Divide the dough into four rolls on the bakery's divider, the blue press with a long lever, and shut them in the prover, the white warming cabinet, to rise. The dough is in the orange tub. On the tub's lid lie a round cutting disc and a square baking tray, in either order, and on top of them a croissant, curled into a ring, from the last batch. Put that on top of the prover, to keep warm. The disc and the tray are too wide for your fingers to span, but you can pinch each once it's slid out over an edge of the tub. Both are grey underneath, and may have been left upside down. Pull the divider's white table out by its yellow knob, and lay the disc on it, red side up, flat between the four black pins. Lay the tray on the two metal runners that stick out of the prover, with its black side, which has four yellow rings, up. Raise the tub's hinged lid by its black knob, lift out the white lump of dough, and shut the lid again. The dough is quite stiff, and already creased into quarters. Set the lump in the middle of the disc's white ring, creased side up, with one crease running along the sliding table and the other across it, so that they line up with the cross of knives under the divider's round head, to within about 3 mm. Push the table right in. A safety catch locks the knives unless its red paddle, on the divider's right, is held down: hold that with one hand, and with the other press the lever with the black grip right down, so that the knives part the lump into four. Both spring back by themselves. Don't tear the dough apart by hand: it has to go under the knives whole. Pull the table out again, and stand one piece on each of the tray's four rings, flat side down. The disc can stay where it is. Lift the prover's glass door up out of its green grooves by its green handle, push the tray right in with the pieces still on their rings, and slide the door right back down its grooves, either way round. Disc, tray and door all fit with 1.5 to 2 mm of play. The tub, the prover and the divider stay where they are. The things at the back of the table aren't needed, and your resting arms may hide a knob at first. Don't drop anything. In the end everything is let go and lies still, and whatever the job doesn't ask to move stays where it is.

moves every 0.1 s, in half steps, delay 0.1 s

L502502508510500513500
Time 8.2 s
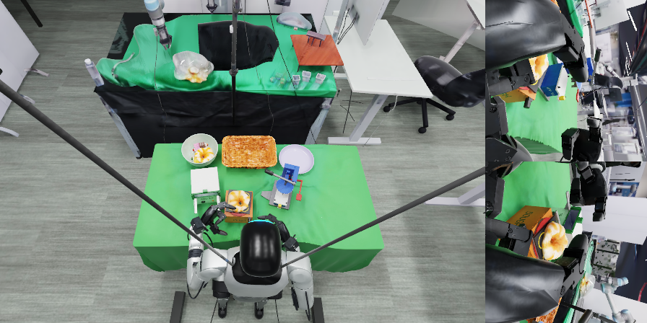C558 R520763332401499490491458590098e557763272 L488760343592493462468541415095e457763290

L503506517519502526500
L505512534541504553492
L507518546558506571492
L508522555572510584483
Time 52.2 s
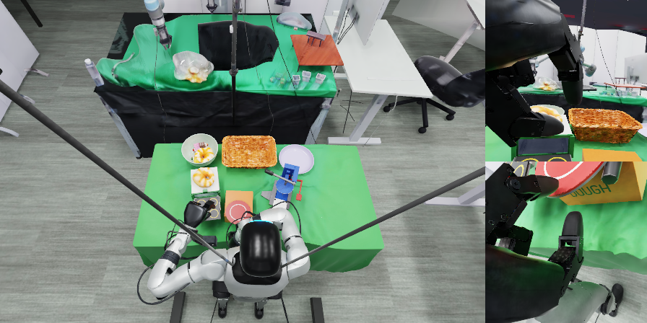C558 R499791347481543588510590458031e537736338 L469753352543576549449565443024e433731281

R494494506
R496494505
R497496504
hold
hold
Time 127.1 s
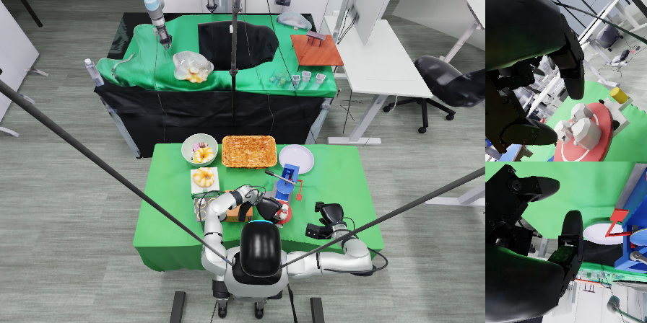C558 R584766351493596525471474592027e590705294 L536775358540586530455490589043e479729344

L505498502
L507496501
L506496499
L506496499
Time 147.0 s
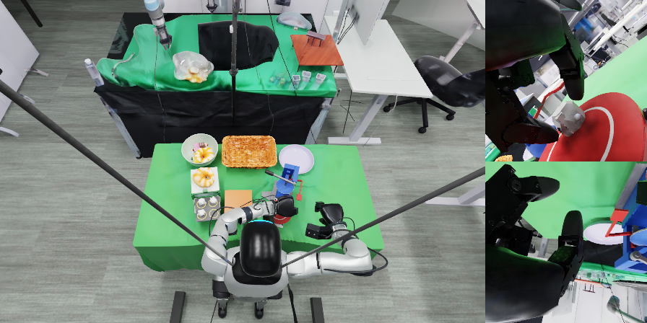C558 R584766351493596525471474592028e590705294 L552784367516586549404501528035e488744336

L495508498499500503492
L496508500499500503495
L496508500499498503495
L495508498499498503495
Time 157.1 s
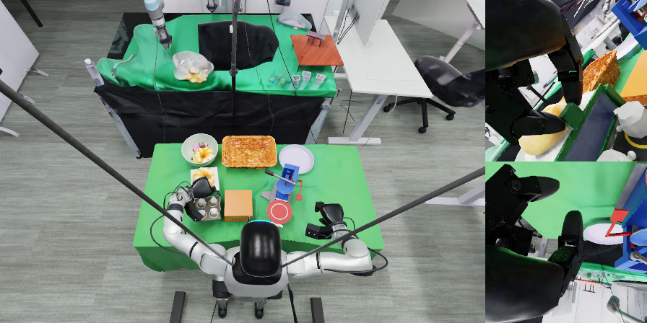C558 R584766351493596525471474592028e590705294 L458771385492587549401499487020e440728324

L506444519504502495490
L505448522504500495490
L506450519506500494490
L506454515506500494490
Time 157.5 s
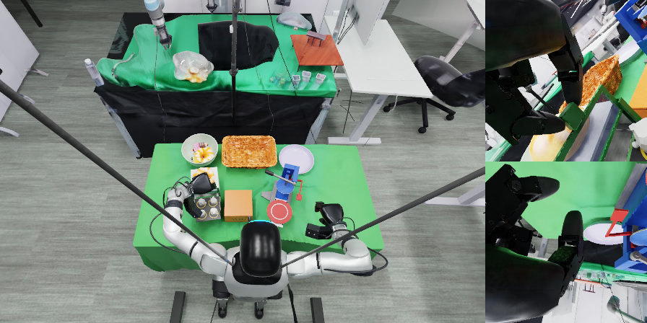C558 R584766351493596525471474592028e590705294 L459765386493587548401498489020e440725325

L507464512506500494490
L506472510506500494490
L505478509506500494490
L504482507506498494490
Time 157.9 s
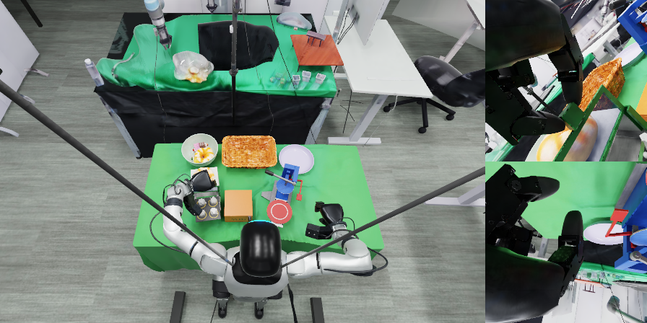C558 R584766351493596525471474592028e590705294 L459762387494587549401499490020e440723326

L502484508506498494490
L501484506504498495490
L498490505
L499492503
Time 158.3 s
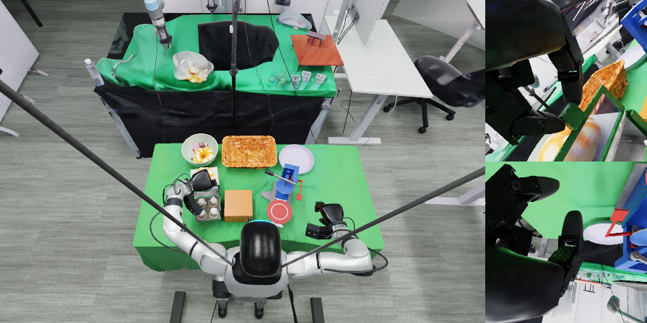C558 R584766351493596525471474592028e590705294 L460761388495587550401500489020e440723326

L499494503
hold
hold
hold
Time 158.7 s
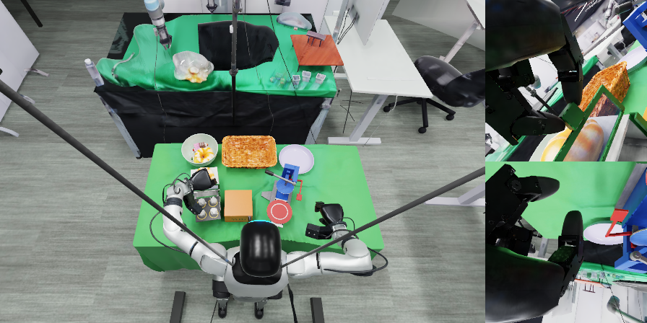C558 R584766351493596525471474592028e590706294 L460760388495586550401501489020e440723326

hold
R480502509502500512500 L518494495495504498490
R457504517505500525500 L537490489488510495490
R410504536508502555500 L582486479479524496490
R376502548510506575500 L618490473475536496490
R352500555501510593500 L626494471478540498490
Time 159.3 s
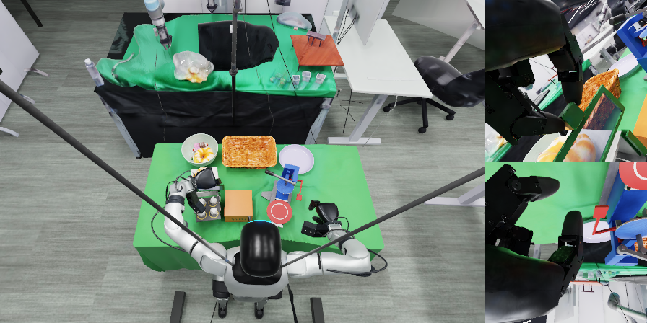C558 R574767355474592528479466591028e592713295 L468757387501590544400502496020e442722328

R346494556495512599500 L612498472483536503490
R344490552482512604500 L581500478489526504490
R345488550471510605500 L559498483493518504490
R347488546459508603500 L528500489497510502490
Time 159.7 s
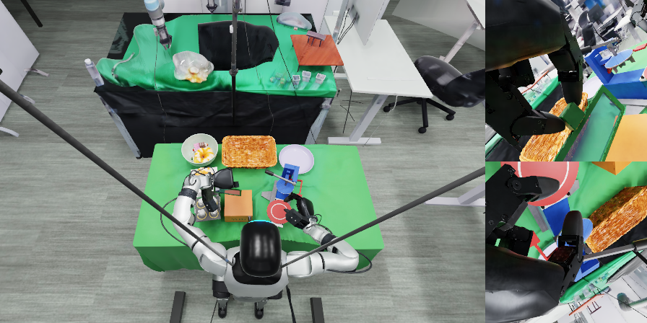C558 R546768364426561528508467594028e590734302 L486756383508593535401502516020e448722334

R351490544450506599500e416608558 L517502493498506501490
R367490537448504584500 L509502495
R385488532450502571500 L507502496
R420486524465500549500 L507502496
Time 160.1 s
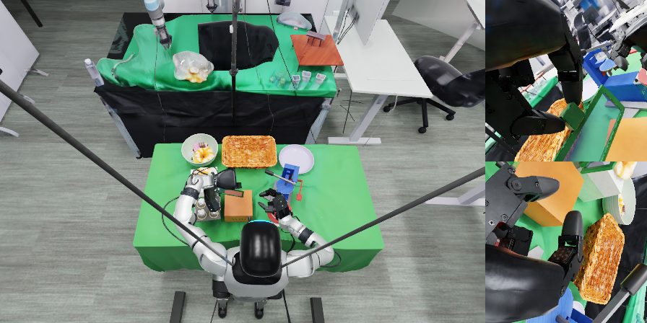C558 R519768371404517521522506597028e577753311 L488756382508594534402502518020e449722335

R440488515474498535500 L505502497
R467488507487498518500 L503500498
R480484502497498511500
R488482500503496505500
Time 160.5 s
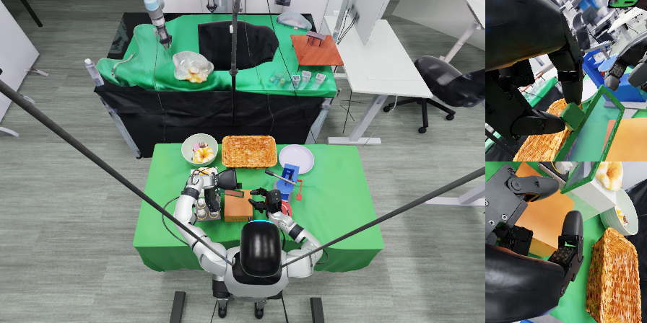C558 R511768374402503521521526594028e569757315 L489756382508594534402502519020e449722335

R487480498505496504500
R487482498505496504500
R487482498505496504500
R490484499505496504500
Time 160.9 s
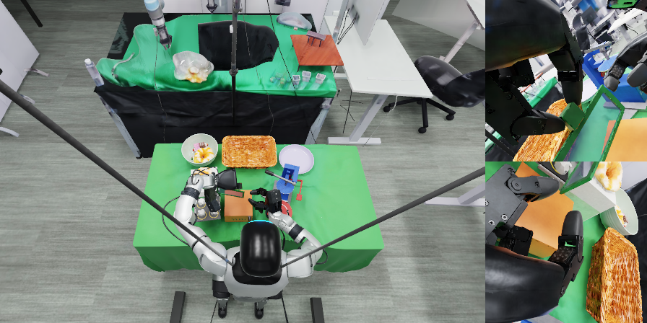C558 R511768374402503521521526594028e569757315 L489756382508594534402502519020e449722335

R493488499
R496492500
R497496499
hold
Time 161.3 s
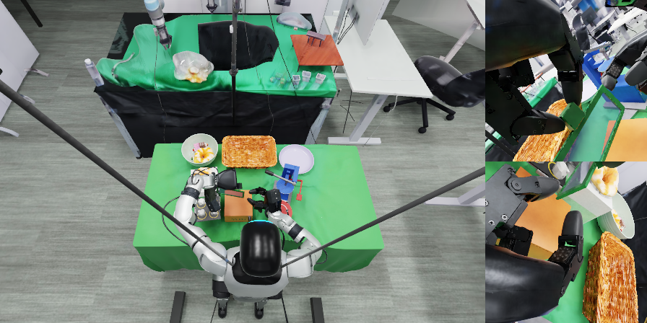C558 R510766374402501519519525595028e569757316 L489756382508594534402502519020e449722335

hold
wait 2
R492506502503500501500
R483510503505500504500
R472512507
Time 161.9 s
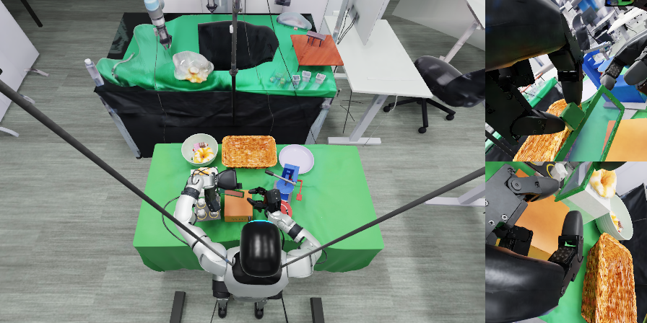C558 R508766374402499519518524595028e568757316 L489756382508594534402502519020e449722335

R463510507
R465508508
R470506508
R476506506
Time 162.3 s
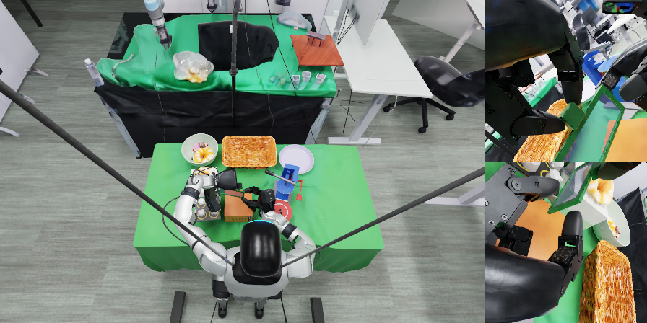C558 R502766375402496519518524596028e562759318 L489756382508594534402502519020e449722335

R482508505
R489506501
R496506500
R500504500502500499471
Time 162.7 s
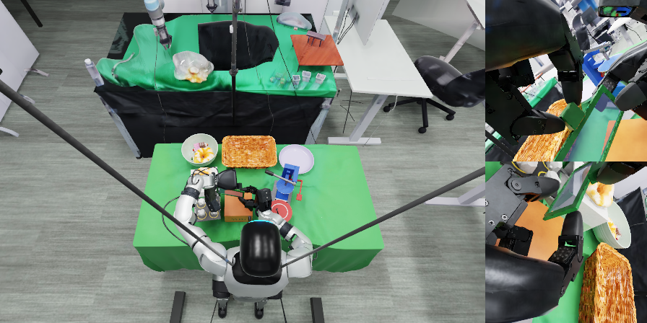C558 R499767376402497520518524595028e560759319 L489756382508594534402502519020e449722335

R500504500502500499471
R499504498502500499482
R499504498
R499504498
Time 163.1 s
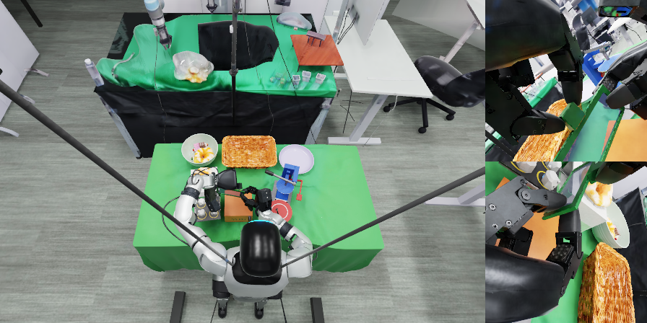C558 R499767376402497520519523596001e560759319 L489756382508594534402502519020e449722335

R499504498
R499504498
R499504498
hold
L501500502500500500526
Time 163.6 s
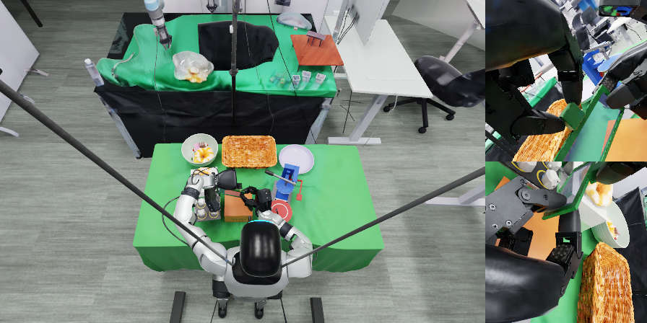C558 R499767376402497520519522596001e560759319 L489756382508594534402502519020e449722335

L501500502500500500526
L500500500500500500518
R501496502 L497502499501500502513
R501494502 L498482497500500500509
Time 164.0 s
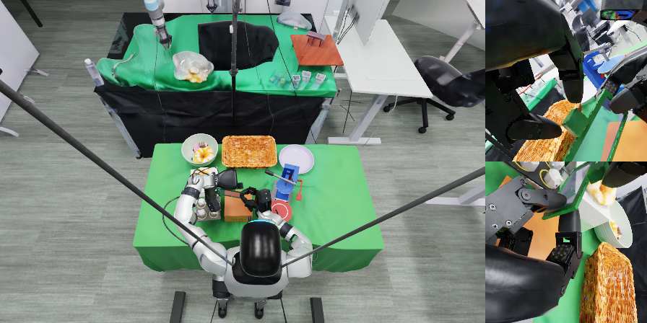C558 R499768376402498520519523595001e560759319 L489756382509594534402502519032e449722335

R501494502 L495460496500500500507
R501496502 L498442492499500498506
R501496502 L499438487498502497505
R501496502 L490476469495504482494
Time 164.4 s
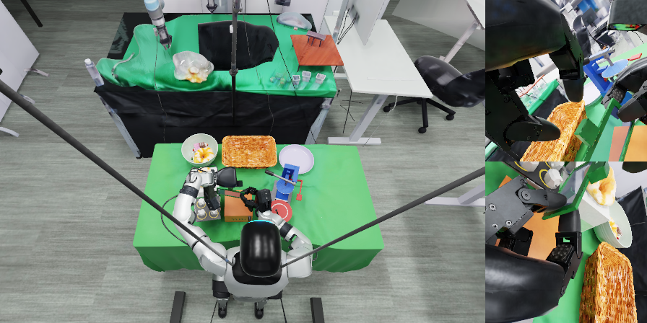C558 R499768376402498520519523595001e560759319 L489749381508594534402502519035e448719334

L482514451493506467493
L470560434497504463482
L465582433506500465484
L459596431519496476478
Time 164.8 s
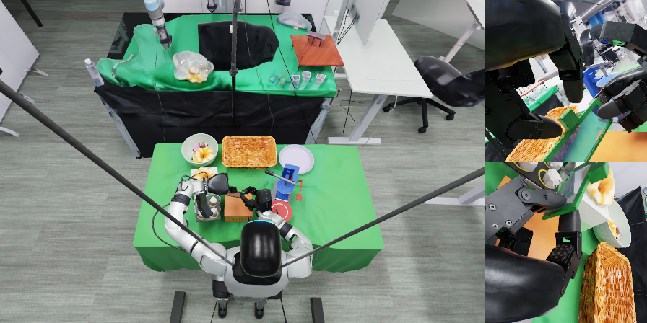C558 R499767376402497520519523595001e560759319 L483755372525592529404520518027e441723326

L457596435528492484485
L453594432542492502486
L449594432552490515492
L447586442555488529500
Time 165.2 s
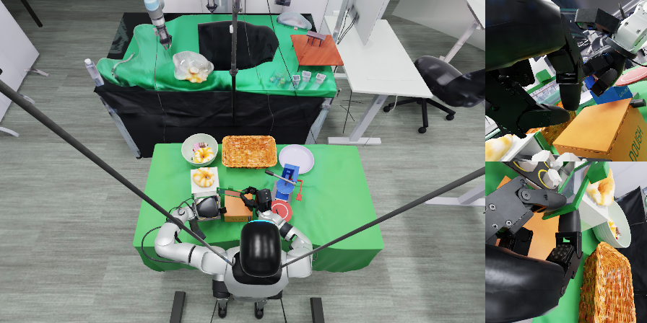C558 R499767376402497520519523596001e560759319 L472777356526585546404522514000e433730310

L450576455555486538500
L459554472543486536500
L472538483530486529500
L487520489516492516500
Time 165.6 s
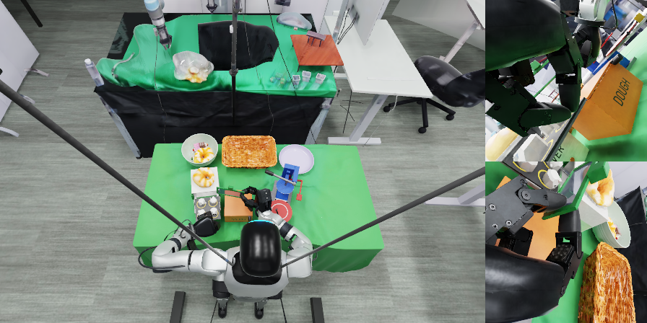C558 R499767376402497520519523596001e560759319 L465787352505572570400501506000e432733301

L495514487505498509500
L499510487
L500512484
L500510484
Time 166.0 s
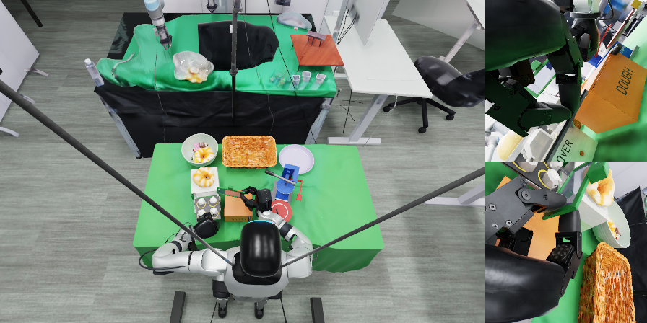C558 R499767376402497520519523596001e560759319 L464787352501569573400497504000e432734300

L500510484
L502508487
L502504492
L500502496
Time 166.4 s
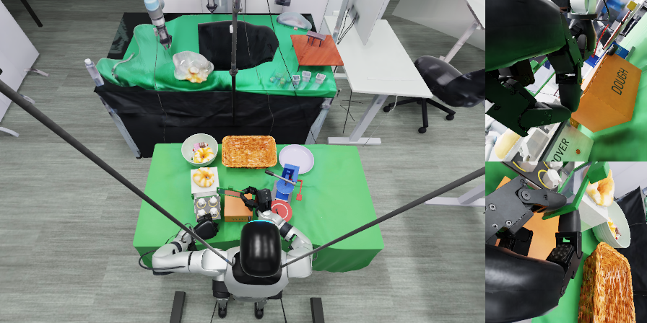C558 R499767376402497520519523596001e560759319 L464788351501570572400497505000e432734300

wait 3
L498500505
L496500514
L494500522
L493500524503498501500
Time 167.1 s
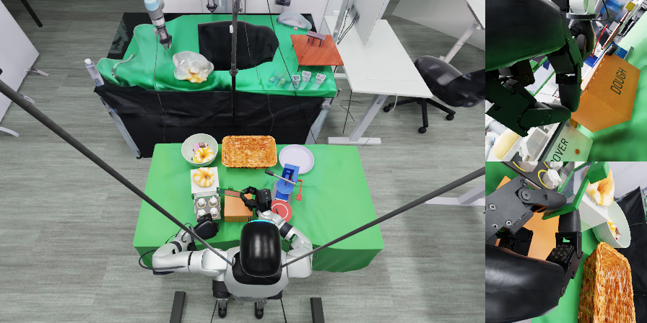C558 R499767376402497520519523596001e560759319 L464788352502570571400496506000e432734300

L490500526505494502500
L486498528508490502500
L480496538514486504500
L474494549517484506500
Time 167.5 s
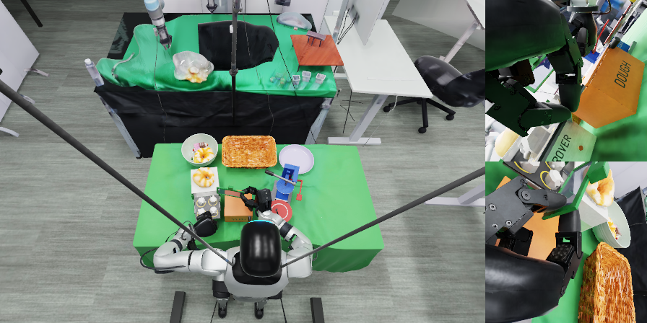C558 R499767376402497520519523596001e560759319 L462789355498568573400495503000e433736302

L475492558521482509500
L475492562520480512500
L479494562520478512500
L482494563520478512500
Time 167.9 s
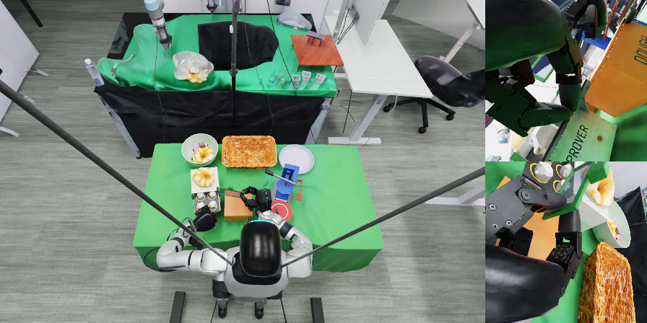C558 R499767376402497520519523596001e560759319 L460788363489560579401492493000e434739303

L483494564522478511500
L485494563522478511500
L484492562522478511500
L484490562520480512500
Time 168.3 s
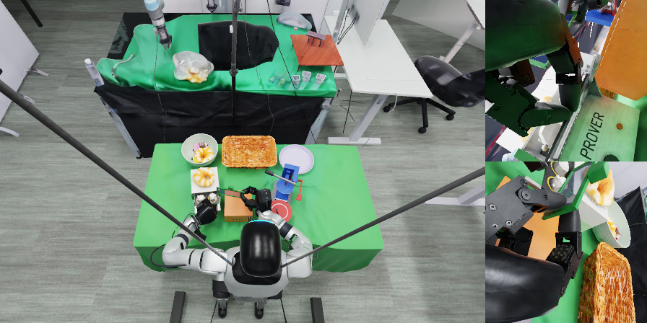C558 R499767376402497520519523596001e560759319 L458788374477550584403488480000e438744307

L485490556515486510500
L487490551510492506500
L489492538505494502500
L491496530
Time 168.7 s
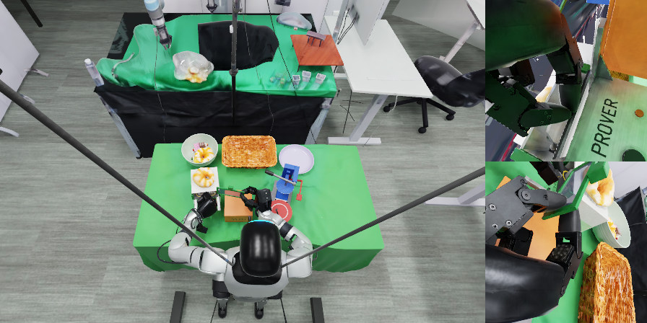C558 R499767376402497520519523596001e560759319 L457787382469542585405485473000e442747312

L493496524e509494525
L497496523e508494523
L496498518
L496498518
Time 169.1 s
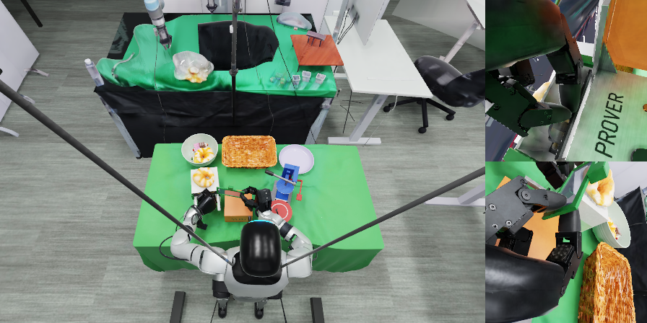C558 R499767376402497520519523596001e560759319 L456787386468541586405484472000e443747315

L497498515
L499498510
L499498507
L501498506
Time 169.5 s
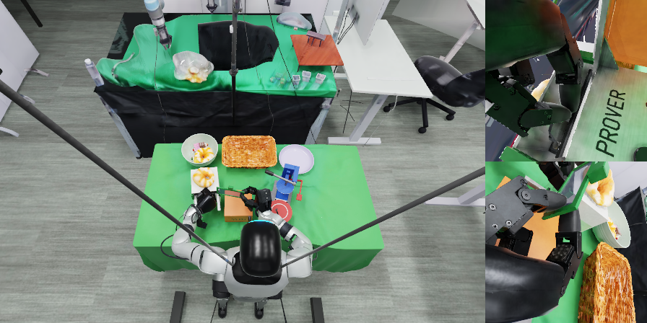C558 R499767376402497520519523596001e560759319 L456787387468541586405485472000e444747317

L501498506
L501498506
L500498504
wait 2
L502498487
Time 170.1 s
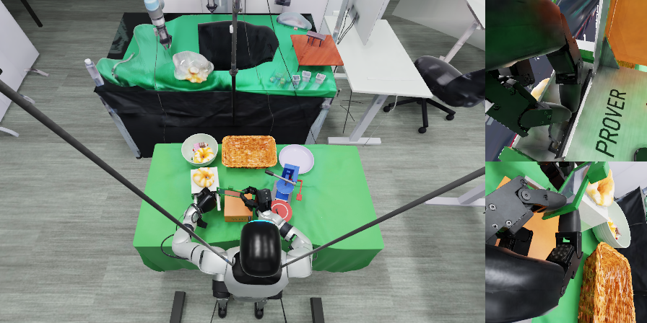C558 R499767376402497520519523596001e560759319 L456787387468541585405485472000e444747316

L504496475
L510494456
L515488448
L514468463496514484514
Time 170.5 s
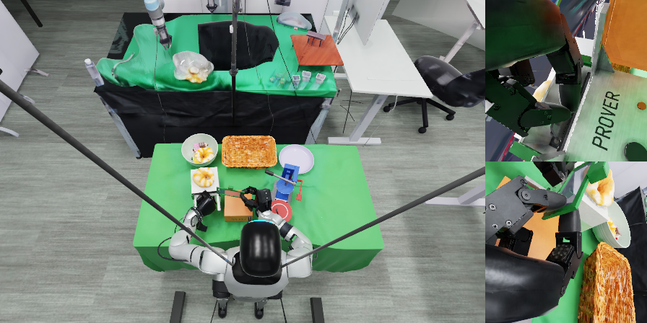C558 R499767376402497520519523596001e560759319 L455788382466543584406485470000e441746313

L513446482489524467509
L509422504475522434517
L514404517464516410515
L525390529454508400524
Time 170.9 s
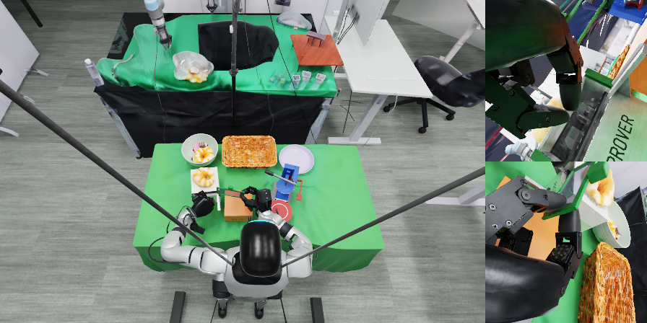C558 R499767376402497520519523596001e560759319 L456779379486557581402504481006e436739311

L532386533447502401521
L555392524445512434528
L571398513445526467523
L601414492452548513518
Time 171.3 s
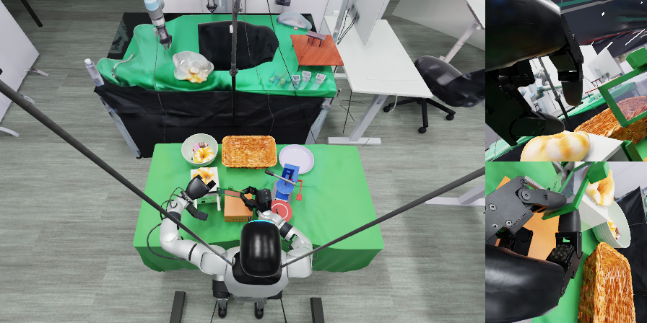C558 R499767376402497520519523596001e560759319 L464760386522578559412542478025e437730319

L619430475460564543512
L605464467472562557509
L578488468484550557507
L542504477491532546506
